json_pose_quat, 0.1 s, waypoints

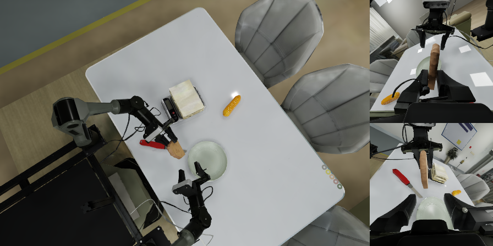R 332 -84 161, 30 86 -40, 88 -10 46, 63. L 326 55 166, 26 -88 -40, -87 -3 -50, 17. Camera 295 -110 1165, 12 20 -97, 86 -51 0
{"right": {"position": [0.332, -0.084, 0.161], "rotation": [0.188, -0.534, -0.646, -0.512], "gripper": 0.063}, "left": {"position": [0.326, 0.055, 0.166], "rotation": [0.192, 0.500, -0.670, 0.514], "gripper": 0.017}}

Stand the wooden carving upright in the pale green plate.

{"right": {"position": [0.331, -0.074, 0.158], "rotation": [0.184, -0.534, -0.647, -0.513]}, "left": {"rotation": [0.188, 0.505, -0.668, 0.514], "gripper": 0.000}}
